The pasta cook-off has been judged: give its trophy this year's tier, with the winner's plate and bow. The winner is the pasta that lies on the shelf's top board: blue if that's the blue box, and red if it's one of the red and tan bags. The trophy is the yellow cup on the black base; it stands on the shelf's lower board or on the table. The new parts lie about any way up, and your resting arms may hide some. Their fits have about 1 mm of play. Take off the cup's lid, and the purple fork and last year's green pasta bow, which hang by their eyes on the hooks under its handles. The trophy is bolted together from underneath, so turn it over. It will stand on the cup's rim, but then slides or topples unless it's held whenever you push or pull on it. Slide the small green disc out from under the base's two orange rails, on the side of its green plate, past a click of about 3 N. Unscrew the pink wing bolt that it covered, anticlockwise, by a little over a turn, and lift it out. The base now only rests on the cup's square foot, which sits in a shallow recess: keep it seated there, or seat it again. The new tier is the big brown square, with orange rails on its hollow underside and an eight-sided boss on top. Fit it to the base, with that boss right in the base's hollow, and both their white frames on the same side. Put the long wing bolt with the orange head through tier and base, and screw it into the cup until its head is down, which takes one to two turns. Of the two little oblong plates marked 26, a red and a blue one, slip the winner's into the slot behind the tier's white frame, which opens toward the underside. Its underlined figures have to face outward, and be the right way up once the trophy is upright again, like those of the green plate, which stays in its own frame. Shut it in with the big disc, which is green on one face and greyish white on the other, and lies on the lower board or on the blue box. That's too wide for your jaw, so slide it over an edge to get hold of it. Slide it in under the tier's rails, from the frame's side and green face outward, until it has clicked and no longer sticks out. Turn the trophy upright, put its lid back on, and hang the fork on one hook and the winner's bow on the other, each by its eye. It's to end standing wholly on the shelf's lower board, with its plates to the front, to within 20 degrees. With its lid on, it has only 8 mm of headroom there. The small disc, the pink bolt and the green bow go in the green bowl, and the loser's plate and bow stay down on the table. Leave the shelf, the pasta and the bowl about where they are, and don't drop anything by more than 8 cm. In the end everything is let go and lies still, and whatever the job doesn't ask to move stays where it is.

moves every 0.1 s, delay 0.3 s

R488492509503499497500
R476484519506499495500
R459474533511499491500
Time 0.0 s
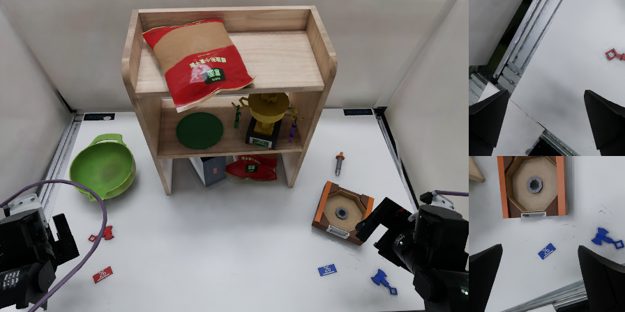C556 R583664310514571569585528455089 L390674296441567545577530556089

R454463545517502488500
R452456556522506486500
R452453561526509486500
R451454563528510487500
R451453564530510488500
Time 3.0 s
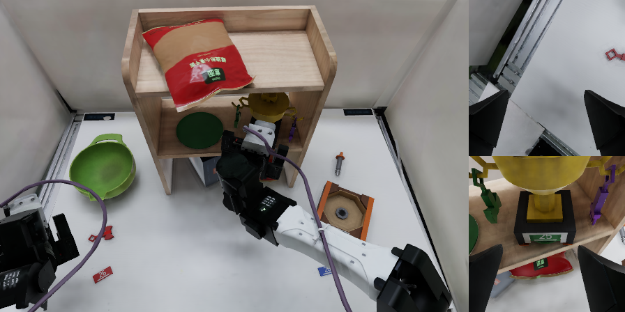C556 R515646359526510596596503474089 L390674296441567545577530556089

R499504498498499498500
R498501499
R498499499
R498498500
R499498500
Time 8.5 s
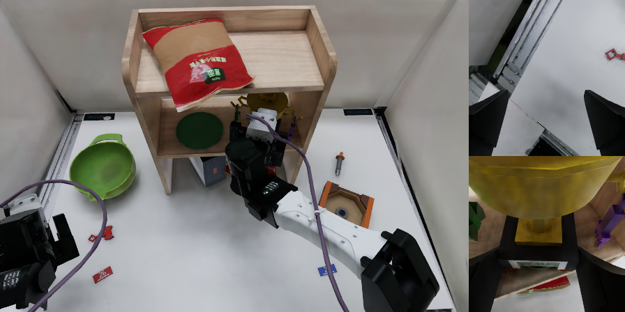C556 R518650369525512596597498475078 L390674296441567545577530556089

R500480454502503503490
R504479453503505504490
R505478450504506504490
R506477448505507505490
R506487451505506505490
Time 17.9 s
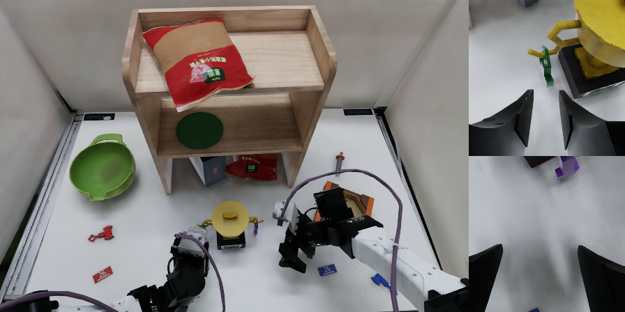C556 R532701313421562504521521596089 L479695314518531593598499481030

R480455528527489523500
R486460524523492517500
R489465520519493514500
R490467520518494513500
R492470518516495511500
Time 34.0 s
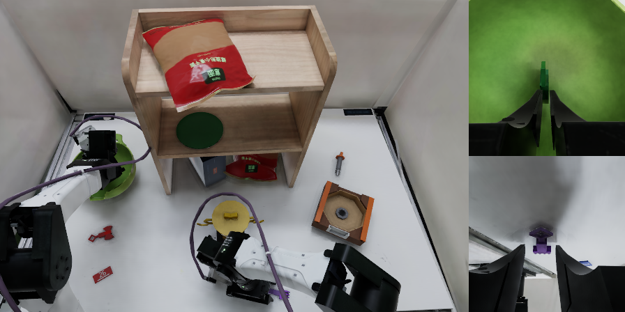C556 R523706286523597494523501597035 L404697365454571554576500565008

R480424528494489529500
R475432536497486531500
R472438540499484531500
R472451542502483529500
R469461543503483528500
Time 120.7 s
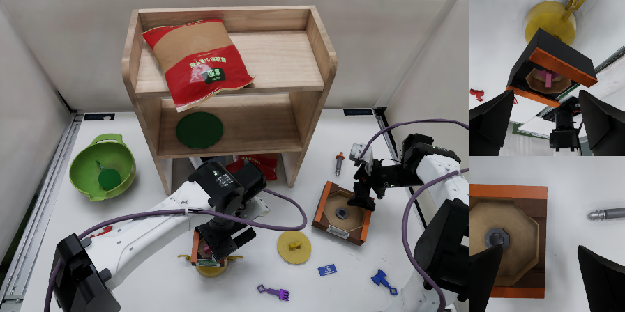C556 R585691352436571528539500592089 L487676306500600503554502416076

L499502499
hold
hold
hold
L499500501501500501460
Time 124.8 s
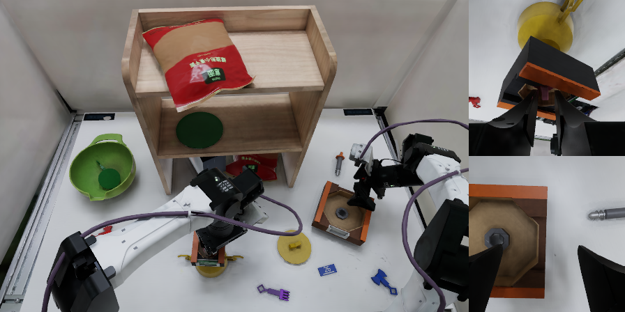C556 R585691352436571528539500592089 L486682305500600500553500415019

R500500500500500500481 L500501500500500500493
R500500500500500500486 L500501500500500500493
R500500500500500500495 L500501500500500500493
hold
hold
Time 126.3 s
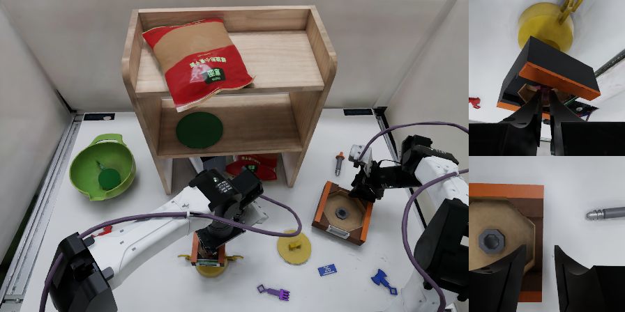C556 R586694354437571530541498591032 L486682305501600501555500417007

R492514499497501502500 L499504499498441500493
R494511498497501502500 L500503498498439501493
R494510497497500502500 L501503497498438501493
R494510496497500502500 L501503497498438501493
R494510495497500502500 L501503497498437501493
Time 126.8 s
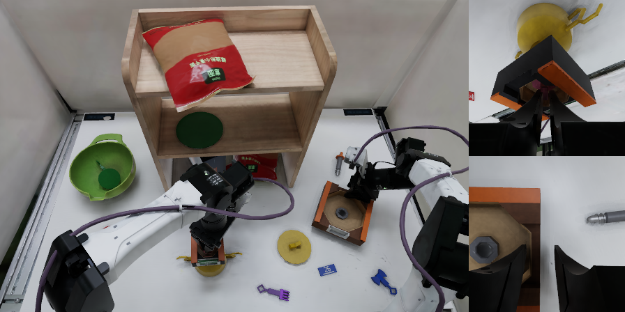C556 R584697355437571531541497591032 L485682305502600501591499458007

R494509496497500502500 L501503496498437501493
R495506497 L501503496497437501493
R497502500 L501503496497437501493
L502503497497437501493
L502502497497437501493
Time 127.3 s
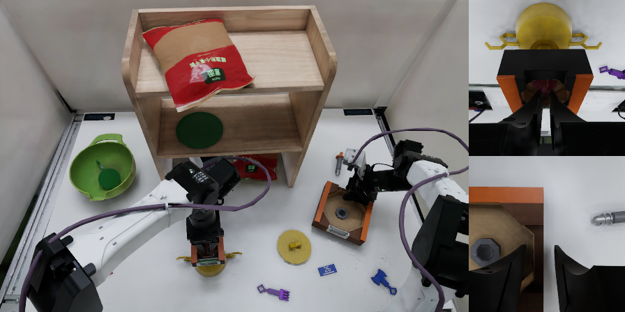C556 R583699354436571529542500591032 L485682305502600501598497519007

L502502497497437500493
L502502498497445500493
L502502498497453500493
L503502498497468501493
L502502497497480501493
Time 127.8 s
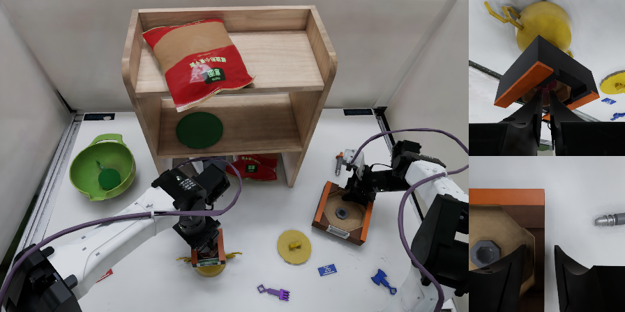C556 R583700354436571529542500591032 L485682305502600502557497582007

L502502497498489501493
L501502497498493502493
L501502496498496502493
L500502497498497502493
L500502498
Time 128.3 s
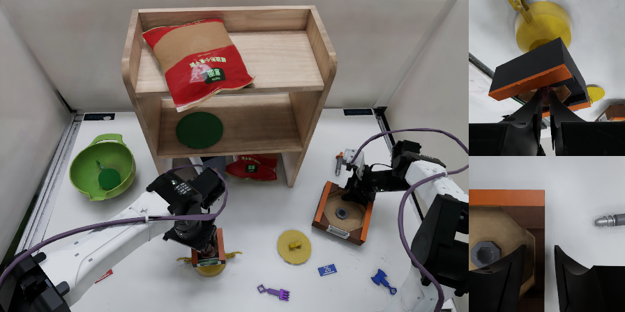C556 R583700354436571529542501591032 L486682305502600501535498594007

L500502498
L500502498
L500502498
L500502498
L500502498
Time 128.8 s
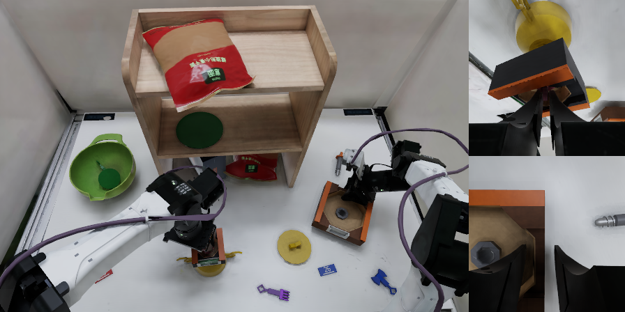C556 R583699354436571529542501591032 L486682305502600501531498595007

L500502498
L500502498
L500502498
L500502498
L500501498
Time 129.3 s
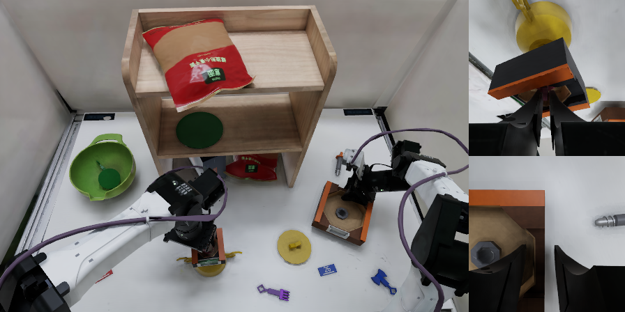C556 R583699354436571529542501591032 L486682305502600501531498595007

L500501498499501500514
L500501498499501500512
L500501498499500500511
L500497501
L500496501
L500496501
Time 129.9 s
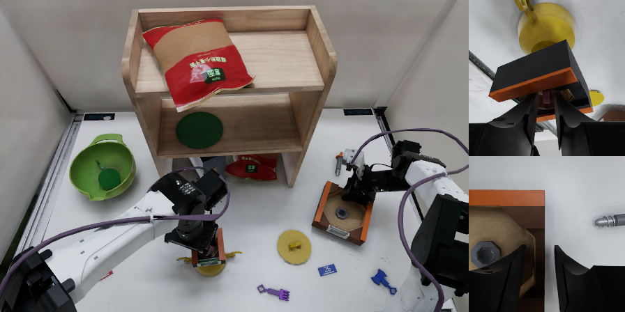C556 R583699354436571529542501591032 L486683304500600499532501595019

L499489501
L499482501
L500476501
L501471502502500498500
L502474503503500498500
L501481503503500498500
L501487502503513498500
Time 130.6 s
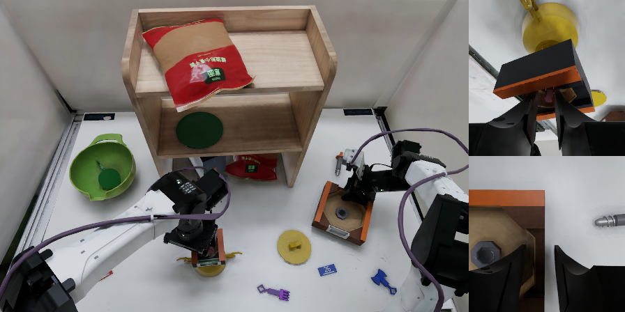C556 R583699354436571529542501591032 L486680304499600498532502595019

L501488504503526498500
L503488505503550497500
L503490506503569497500
L502495507502583499500
L500497506502590500500
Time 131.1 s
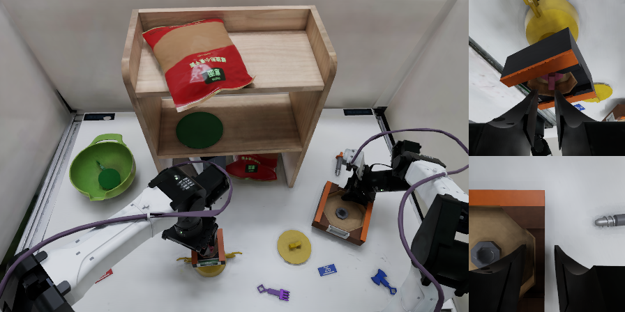C556 R583699354436571529542501591032 L485677303500600498548501588019

L500496505502594499500
L499495505502596499500
L500495504502598499500
L501495505502599499500
L501496507502599498500
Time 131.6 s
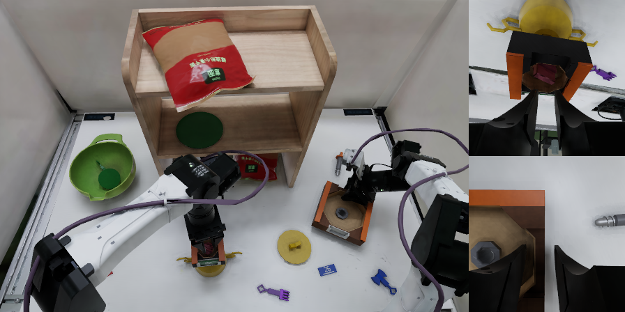C556 R583699354436571529542501591032 L486677304500600498600501509019

L502496508502599498500
L504496510502599498500
L505496510503599498500
L505496509503586497500
L503496508502573497500
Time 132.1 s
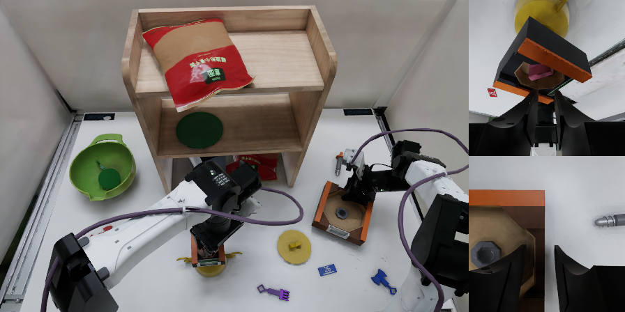C556 R583699354436571529542501591032 L485677303498600498551499414019

L504493509503549496500
L506491509504529495500
L506493507504515495500
L506494506503508496500
L505494505503505496500
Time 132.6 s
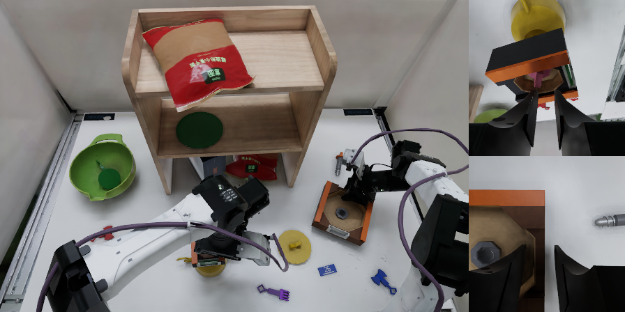C556 R583699354436571529542501591032 L485677304497600497475497403019

L505494505503503496500
L505494504503502496500
L504495503503500497500
L503497502
L502499501
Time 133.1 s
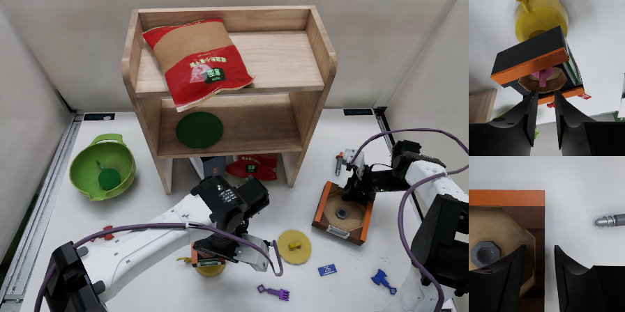C556 R583699354436571529542501591032 L486677305498600499468498405019

hold
hold
hold
L499505501500502500500
L499509501500504500500
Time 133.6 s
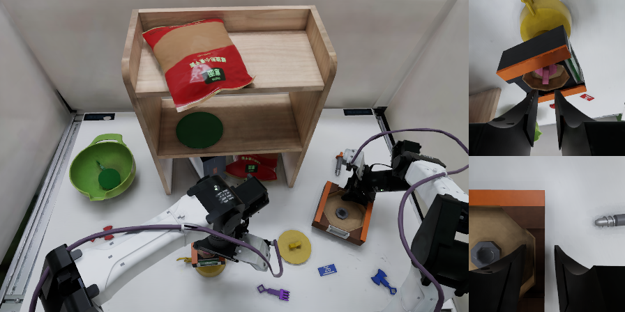C556 R583699354436571529542501591032 L486675305500600500467500405019

L499510501500505500500
L497511500499504501500
L498510500500504500500
L498508500
L498510499
L498509500
L498507500
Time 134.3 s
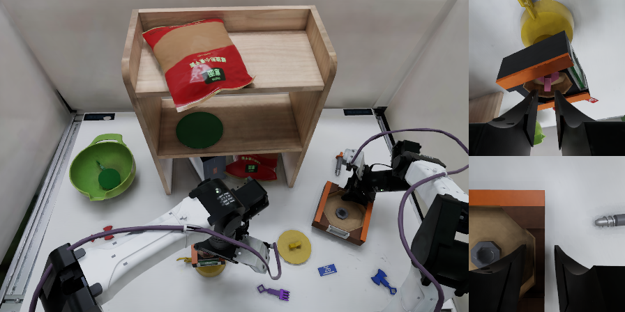C556 R583699354436571529542501591032 L486679305500600500465500406019

L498505499
L498502500
L498502499
L497502499
L497501498
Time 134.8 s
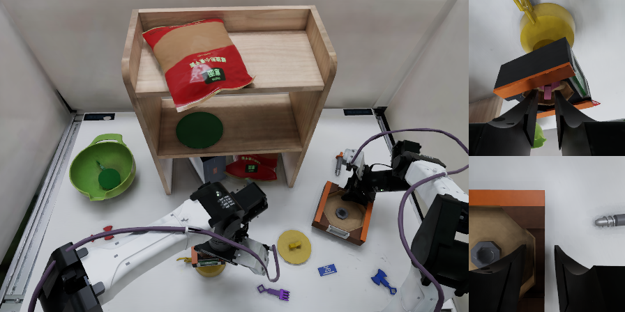C556 R583699354436571529542501591032 L487681306501600501464501407019

L497501498
L498500499
hold
hold
R500499500500500500468 L499501500499500501481
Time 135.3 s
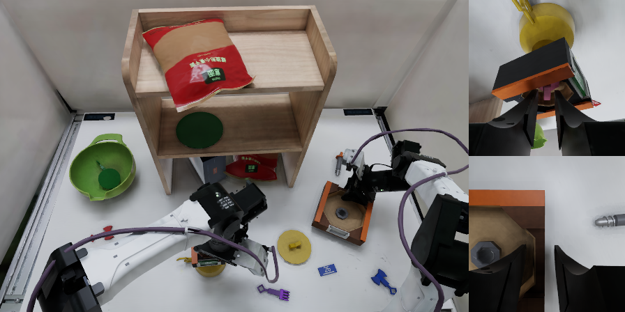C556 R583699354436571529542501591032 L486681305500600501463501407019

R500499500500500500468 L499501500499499501481
R500499500500500500479 L499501500500499500488
R500499500501500500489 L500501500500500500493
R500500500501500500489 L501501500500500500493
R500499500501500500489 L500500500500500500493
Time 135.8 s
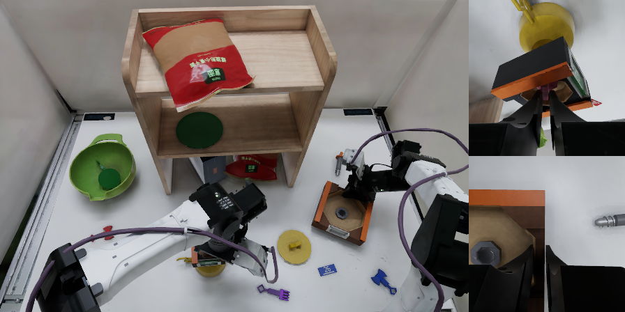C556 R583699354436571529542501591012 L486681305500600501463501407008

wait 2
L500502500
L500504500
L500504500500491500493
L500504500499483500493
L499504500499468500493
L500503500499455500493
L500503501498445500493
L501503502498440500493
L500503502497437500493
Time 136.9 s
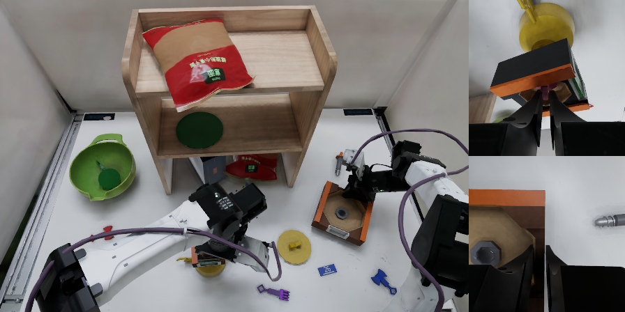C556 R583699354436571529542500591012 L486681305501600502480502402007

L500503501498436500493
L500503501497436500493
L500503501497436501493
L501503501497436501493
L501503501497435501493
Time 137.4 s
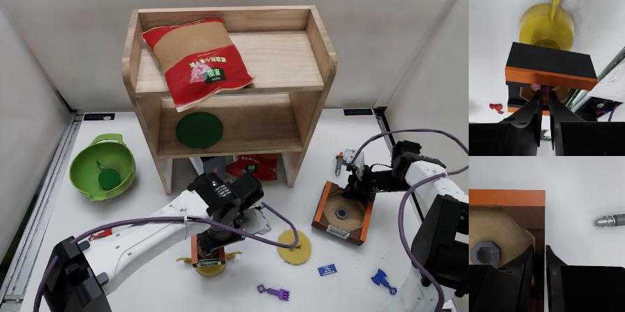C556 R583699354436571529542500591012 L485681305502600502546501411007

L501503501497435501493
L500503500497435501493
L500503500498436500493
L499503499498436500493
L499503498498444500493
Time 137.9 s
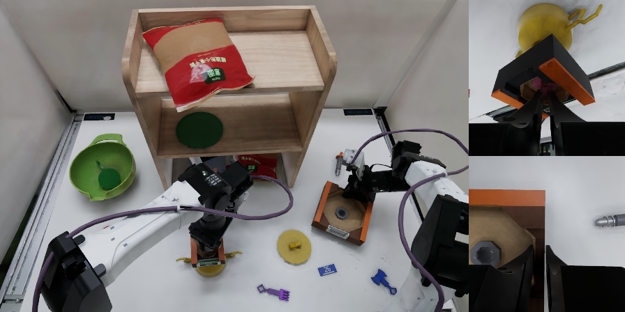C556 R583699354436571529542500591012 L485681305501600501593499463007

L501504499498452500493
L501504500498467501493
L501504500498479501493
L500504500498488501493
L500504500498493501493
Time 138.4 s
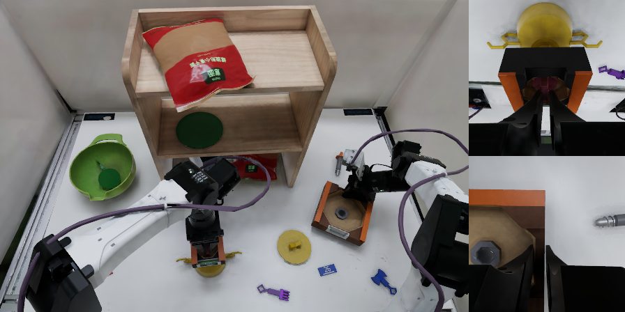C556 R583699354436571529542500591012 L485681305501600501597498522007

L499504500498495500493
L499504500498496500493
L499504500499497500493
L499503500
L500503499
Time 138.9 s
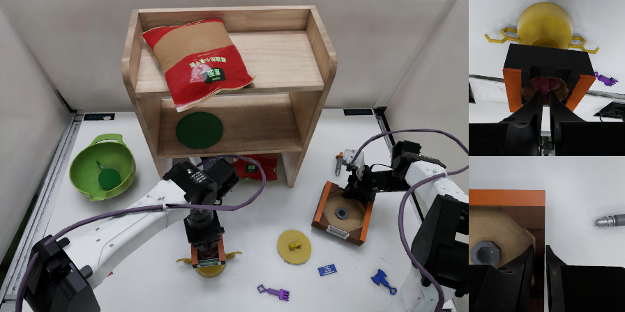C556 R583699354436571529542500591012 L485681305501600501595499530007

L500503499
L499503499
L500503499
L499503500
L500503500
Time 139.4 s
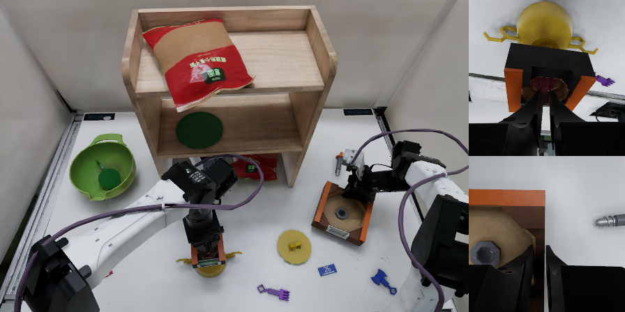C556 R583699354436571529542500591012 L485681305501600501595498533007

L500503500
L500503500499500501514
L500503500499500501512
L500503499499500501511
L501498501
L501496502
L501496502
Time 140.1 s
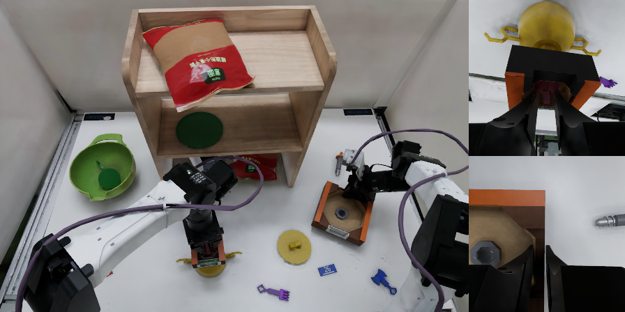C556 R583699354436571529542500591012 L485682304500600499594500533019

L501489502
L501483502
L501477503
L501474502
L499480500
L498487499
L497492498500513501500
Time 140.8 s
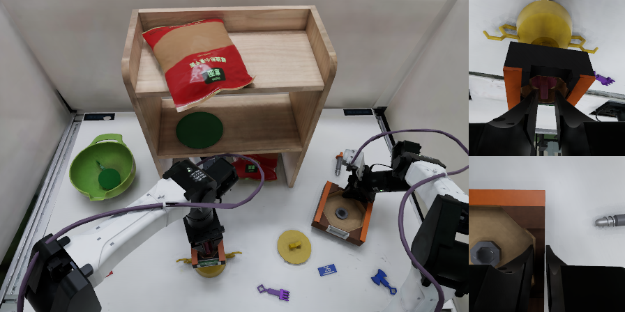C556 R583699354436571529542500591012 L486679305502600500594498533019

L499493500500526501500
L500493501501551500500
L501493502501571500500
L500493500502585500500
L500492499502593500500
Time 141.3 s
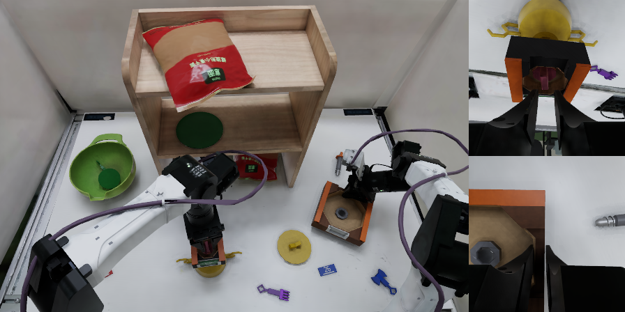C556 R583699354435571529542500591012 L485677306501600499598499519019

L499492499502596500500
L499492501502597500500
L499492503502598500500
L500493504502599500500
L499493503502600500500
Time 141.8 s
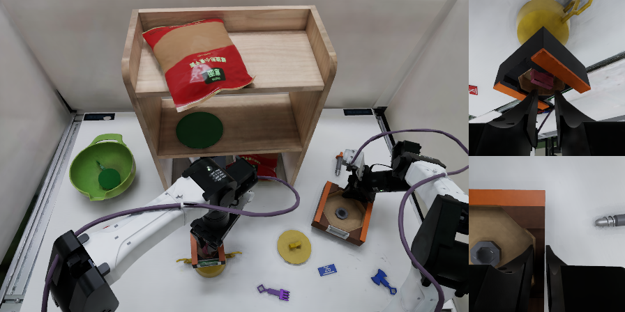C556 R583699354435571529542500591012 L486677304500600499569499427019

L499492501502601500500
L500490501502602498500
L503487502502603496500
L504488502502592496500
L505490501502582497500
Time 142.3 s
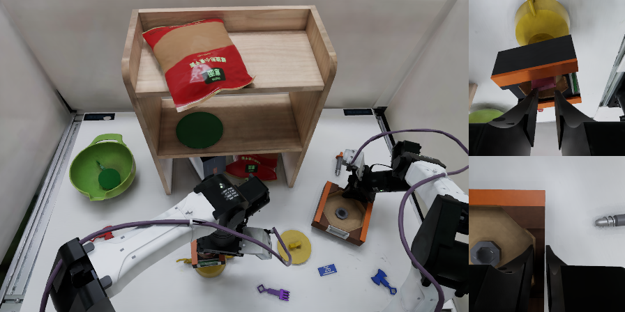C556 R583699354435571529542500591012 L485679304497600498469497405019

L506492500502559497500
L506492499502538497500
L506493499501521497500
L503493498501512498500
L502493497501508498500
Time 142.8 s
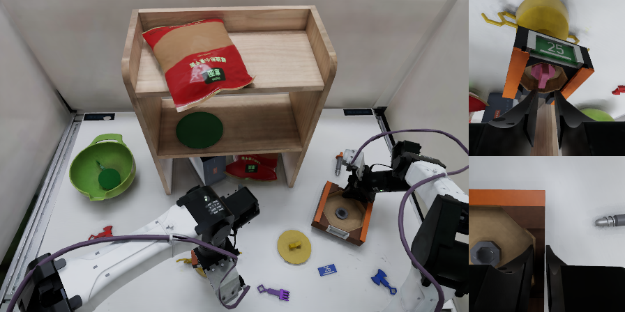C556 R583699354435571529542500591012 L485677306499600500410499457019

L501493497501506498500
L500493497501504498500
L500495497
L500498497
L500501498
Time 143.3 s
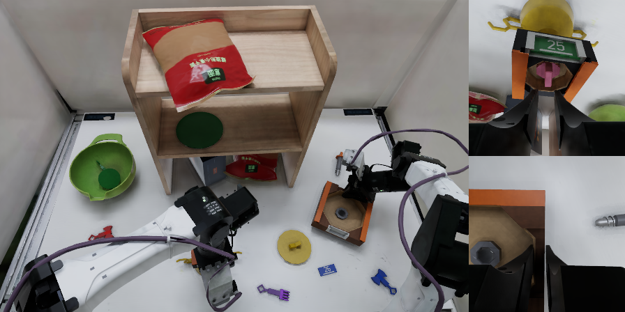C556 R583699354435571529542500591012 L486676306500600501406500466019

L500503499
L499502500
L499502500
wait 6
L499506499
L499509499
L499510499
L501508501
L503507502
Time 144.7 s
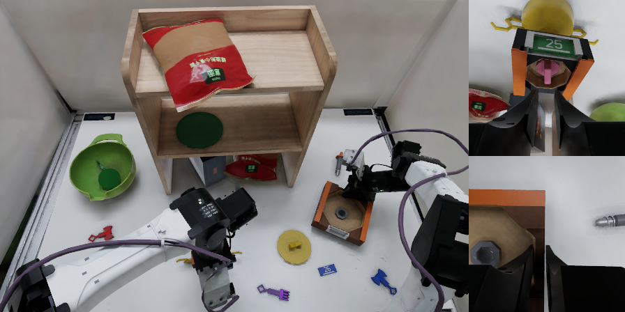C556 R583699354435571529542500591012 L486676305500600501405501468019

L503504502
L504504502
L504504502
L504503502
L503501502
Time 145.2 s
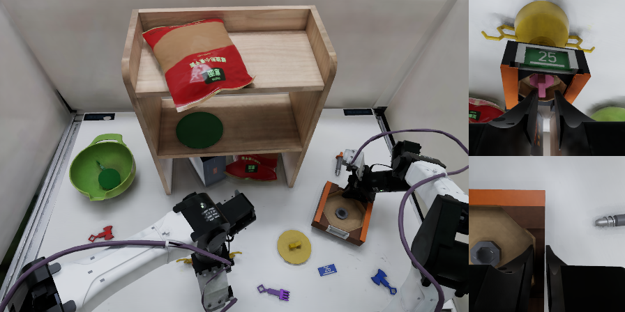C556 R583699354435571529542500591012 L485680304499600500405499468019

L504499502
L503498502
L503498501
L502498501
L502498501
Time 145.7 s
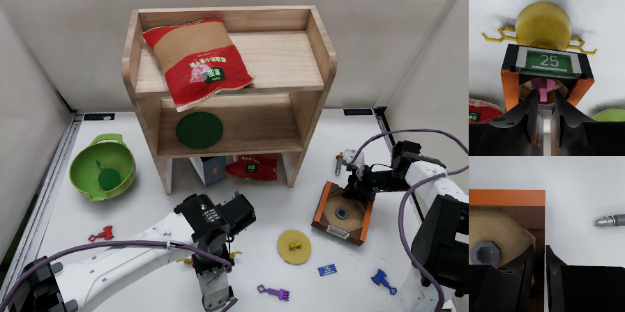C556 R583699354435571529541500591012 L485681304499600500405499468019

L502498501
L501498500
hold
hold
L500499500500499500481
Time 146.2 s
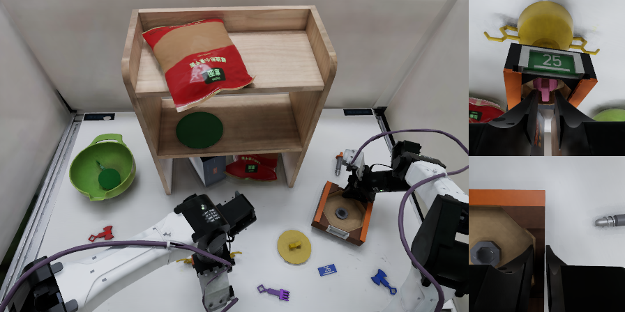C556 R583699354435571529541500591012 L486681305500600501405500468019

L500498500500499500481
L500499500500499500488
L500499500500500500493
L500499500500500500493
L500499500500500500493
